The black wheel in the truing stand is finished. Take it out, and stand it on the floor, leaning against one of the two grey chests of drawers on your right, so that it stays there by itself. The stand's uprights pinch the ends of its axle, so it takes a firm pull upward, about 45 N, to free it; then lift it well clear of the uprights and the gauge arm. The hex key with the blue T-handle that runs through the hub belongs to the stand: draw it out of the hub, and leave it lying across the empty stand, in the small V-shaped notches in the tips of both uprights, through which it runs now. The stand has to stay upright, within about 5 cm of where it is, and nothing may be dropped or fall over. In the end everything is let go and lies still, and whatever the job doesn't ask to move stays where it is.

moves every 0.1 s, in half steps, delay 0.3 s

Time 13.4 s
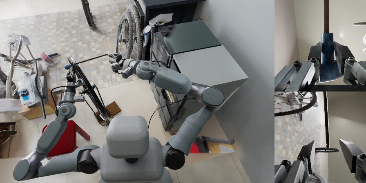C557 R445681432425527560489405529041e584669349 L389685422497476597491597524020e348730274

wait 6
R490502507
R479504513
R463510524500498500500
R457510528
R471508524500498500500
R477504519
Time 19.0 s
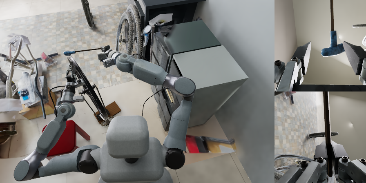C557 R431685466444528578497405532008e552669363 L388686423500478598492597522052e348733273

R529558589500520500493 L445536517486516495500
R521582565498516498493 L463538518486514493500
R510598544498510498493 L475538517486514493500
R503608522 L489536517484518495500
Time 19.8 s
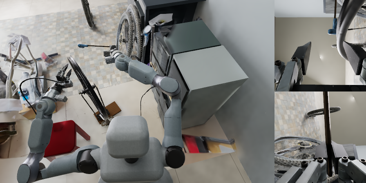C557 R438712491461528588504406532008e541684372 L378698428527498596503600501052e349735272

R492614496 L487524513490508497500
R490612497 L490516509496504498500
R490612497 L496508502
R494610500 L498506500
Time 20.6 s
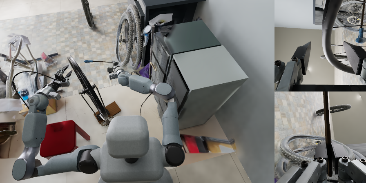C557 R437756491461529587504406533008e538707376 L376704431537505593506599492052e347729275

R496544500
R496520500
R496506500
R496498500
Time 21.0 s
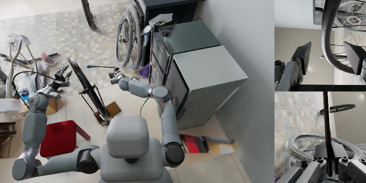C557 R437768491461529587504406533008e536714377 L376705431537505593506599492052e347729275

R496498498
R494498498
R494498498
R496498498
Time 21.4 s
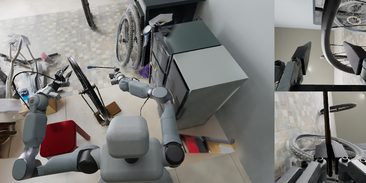C557 R437770492461529587504406533008e535716377 L376705431537505593506599492052e347729275

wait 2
L505500510
L509502520
L514504535
L514504541
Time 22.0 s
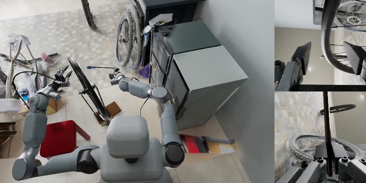C557 R436770492461529587504406533008e535716377 L376705431537505593507599492052e347728275

L510506530
L505506524
L505504526
L507502524
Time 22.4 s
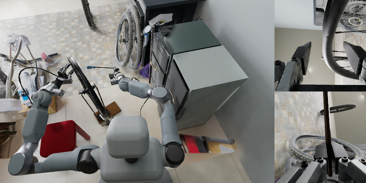C557 R436770492461529587504406533008e535716377 L379705438538505593507599492052e346720279

L503504520
L503502516
L503502514
L503502514
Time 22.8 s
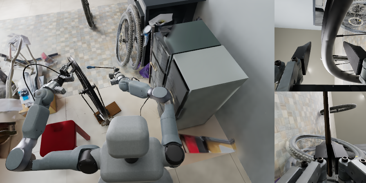C557 R436770492461529587504406533008e535715377 L381705443538505593507599492052e345713282

L503502514
L503500514
L500500508
L498500504498498500460
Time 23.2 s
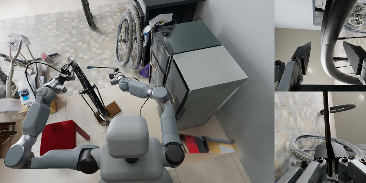C557 R436770492461529587504406533008e535715377 L382706445538505593507599492052e345709285

L498500502500498500460
L500498500500500500460
L502498500500500500478
L502498500500500500482
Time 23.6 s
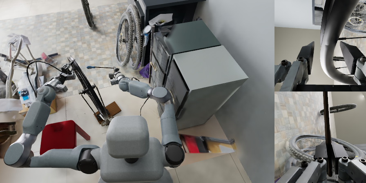C557 R436770492461529587504406533008e535715377 L382706446537505593507599491022e345707286

L502498500500500500482
L500498500500500500482
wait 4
L500486500
L500474500
L500454500
L500436502
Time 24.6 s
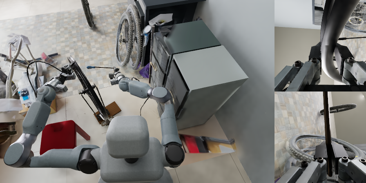C557 R436770492461529587504406533008e535715377 L382706446537506593507599491019e345707286

L500412502506500500490
L500390502510500499490
L500360500516500499479
L502330498520500497478
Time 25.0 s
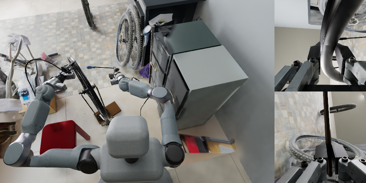C557 R436770492461529587504406533008e535715377 L382706446537513592505598484023e345706286

L502330496522500495478
L502332496522500495490
L502338496528500497477
L502340496532500494476
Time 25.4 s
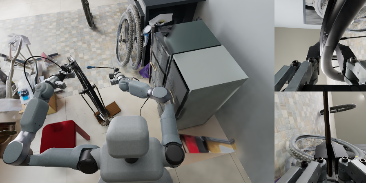C557 R436770492461529587504406533008e535715377 L382706447536518591504598479024e346703287

L500340496532500494477
L502338496530500494490
L502340498530500494490
L502342498532500494490
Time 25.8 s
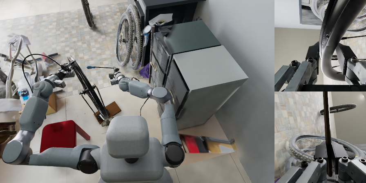C557 R436770492461529587504406533008e535715377 L382706446537521591503597477025e346702288

L507326490528500497490
L507392486506500502482
L511374479508500502482
L515348473514500501482
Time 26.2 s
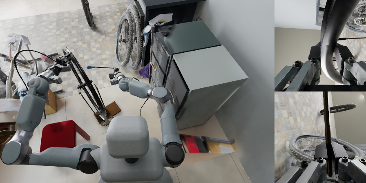C557 R436770492461529587504406533008e535715377 L383684446537508593505599489020e346699288

L515352473514500499490
L515364473510498501490
L513364471510498501490
L514360469512500501490
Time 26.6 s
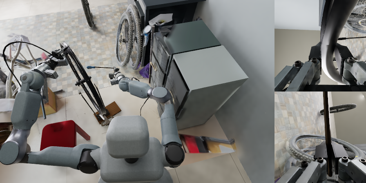C557 R436770492461529587504406533008e535715377 L386666442538508592504599490019e347694289

L512358469512500501490
L511362471512498501490
L511362471512498499490
L512362469512500499490
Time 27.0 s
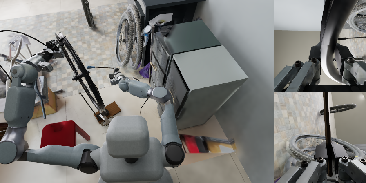C557 R436770492461529587504406533008e535715377 L390645438538507592502600492019e350686290

L509376472510500501490
L505390474510498499490
L501414478510498499490
L501430482508500500490
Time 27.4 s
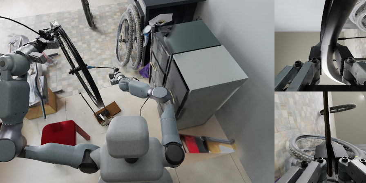C557 R436770492461529587504406533008e535715377 L394622433538505592500600495019e354675292

L499452488506500498490
L497466490506498498490
L498474492508498498490
L500474492508500498490
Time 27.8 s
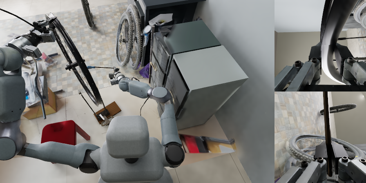C557 R436770492461529587504406533008e535715377 L395612431537504593499600496019e357670293

L498474492506500498490
L496476494
L498480494
L502486496
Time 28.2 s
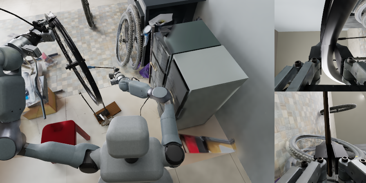C557 R436770492461529587504406533008e535715377 L394612431537503593500600497019e357670293

L500492498
L500496500
hold
hold
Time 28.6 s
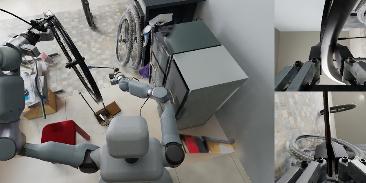C557 R436770492461529587504406533008e535715377 L394610430537501593500600499019e357669293

hold
R492500492500496500493
R483502487500492500493
R471502478500486500493
R464502472500484500493
R454502464500478500493
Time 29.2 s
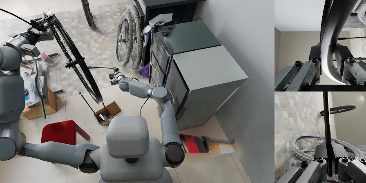C557 R434770490458529586503406533008e535715377 L394609430537501593500600499019e357669293

R446502457500474500493
R446502455500472500493
R444502455500472500493e502510500
R448504455500474500493e502514500
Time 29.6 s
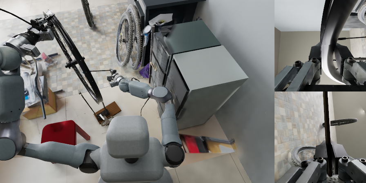C557 R426770484447529580499406533008e536715377 L394609430537501593500600499019e357669293

R447506453498474502493
R451510449500474500493
R455514444500474500493
R459520438500472500493
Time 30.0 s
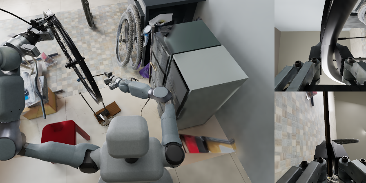C557 R414771474432529567492406532008e536715377 L394609430537501593500600499019e357669293

R459522436500472500493
R465520444500478500493
R472514453500482500493e500520498
R480510467498486500493e502520500
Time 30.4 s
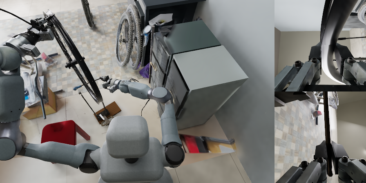C557 R404774460418529550485405529008e535716377 L394609430537501593500600499019e357669293

R485512475496490500493
R494502492
R496498498
hold
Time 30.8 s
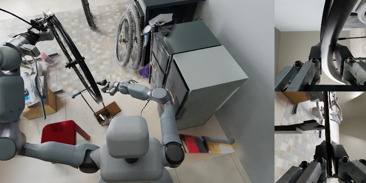C557 R400776453414529541481406528008e535718376 L394609430537501593500600499019e357669293

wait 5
R502506502
R502510504
R504514504
R504516504
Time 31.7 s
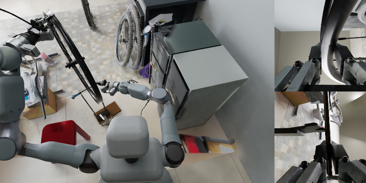C557 R399776452413529540481406528008e534719376 L394609430537501593500600499019e357669293

R504516502
R504512502
R502508502
R502508502
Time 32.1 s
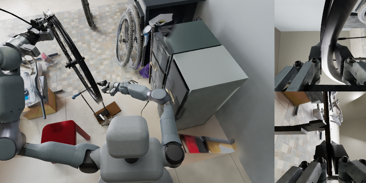C557 R399778453413529540482406528008e534720376 L394609430537501593500600499019e357669293

R502506502
R502506502
R502506502
R504506502
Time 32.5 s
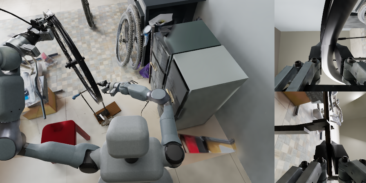C557 R399779453413529540482406528008e534721376 L394609430537501593500600499019e357669293

R504506502
R502504502
R502504502
R502504502
R502504502
R502504502
R502504502
R502504502
R502504502
R504504502
R506504504
R506504502
R506504502
R506504504500500500525
R504502502500500500525
R502502502500500500521
R498498498500500500507
R498498498
R498498496
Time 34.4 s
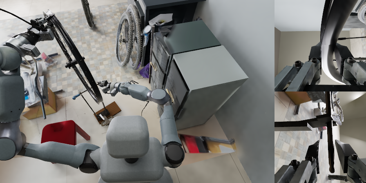C557 R400780454413529540481406528028e534721376 L394609430537501593500600499019e357669293

R498496498
hold
hold
hold
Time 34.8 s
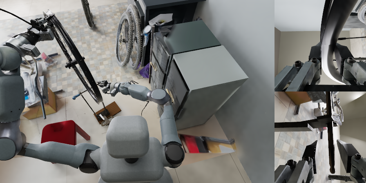C557 R400780453413529540481406528032e534721376 L394609430537501593500600499019e357670293

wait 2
Le491522521
Le484540543
Le483550551
Le487550557
L492508502e489554563
L479524511e492560571
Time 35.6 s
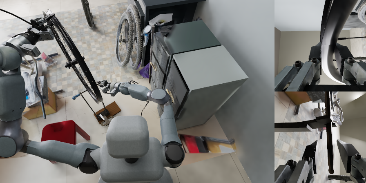C557 R400780453413529540481406528032e534721376 L395609430537500593500600500019e356673298

L473530515494496498490e496564578
L476520509e503570592
L482508503e510576608
L480508503e511570600
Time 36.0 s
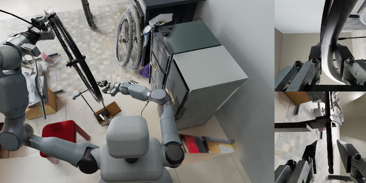C557 R400780453413529540481406528032e534721376 L397607429538500592500600500019e355679305

L476512505e509566590
L470514506498496496490e508562580
L466514504498494496490e506558570
L464514504498494494490
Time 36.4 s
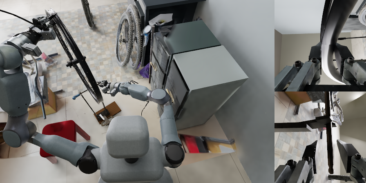C557 R400780453413529540481406528032e534721376 L398607429539500592498600500019e355682310

L462514504498494494490
L464514504498494496490e504542546
L470512502e504540546
L472512503
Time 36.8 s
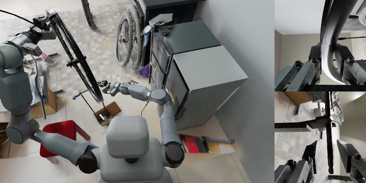C557 R400780453413529540481406528032e534721376 L398608429539500592499600500019e356684314

L470514504498496496490
L468514504498494496490e501528524
L476508499e501522520
L492496494
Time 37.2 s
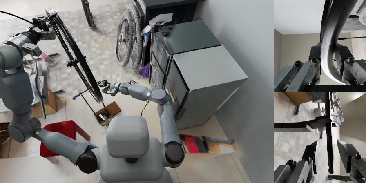C557 R400780453413529540481406528032e534721376 L398608430539500592499600500019e356686317

L498494494
L496500498
L496502500
hold
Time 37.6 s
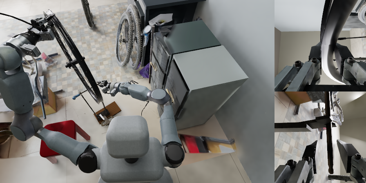C557 R400780453413529540481406528032e534721376 L395609430537500593500600500019e356689319

hold
hold
R509502512502504500514
R517504523502510498514
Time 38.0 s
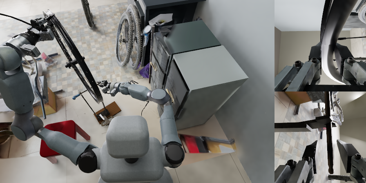C557 R400780453413529540481406528032e534721376 L394609430537500593500600500019e356689319

R530506538502518496511
R536508546504522496500 Le495488480
R543490556504526496500 Le495486478
R549476561504530496500 L496496498
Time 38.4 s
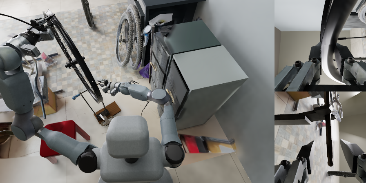C557 R404781458417530547482406528045e535721376 L394609430536500593500600500019e356689319

R534432542502520498500 L496498498
R519400519500510502500
R513378515502508504500
R513384513500508502500
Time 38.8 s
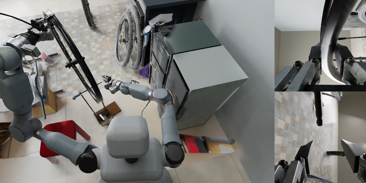C557 R412778468427531561484406529046e537718376 L394609430536500593500600500019e355688317

R513386511500506502500e526460497
R515382513500506502500e526464495
R517384515500508504500
R513382513500508504500
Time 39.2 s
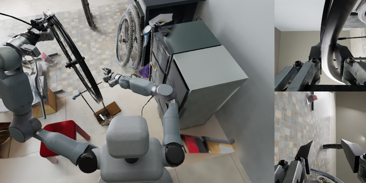C557 R416752472431530566487406530046e542706376 L394609430536500593500600500019e355688317

R515384513500508502500
R517382517500508502500
R521382515500510504500
R529384516502510504500
